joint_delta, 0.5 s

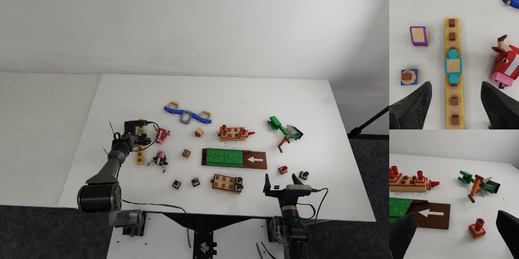R joints -1 -1 4 -1 18 -4, 181 -299 136, 96 -2 -29, 1 -99 10, 100. L joints 6 87 -44 -5 19 5, 358 333 91, 54 6 -84, 10 -100 -1, 60. Camera -81 34 996, 48 3 -88, 4 -100 -1

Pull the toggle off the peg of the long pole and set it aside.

L508558474483475509499
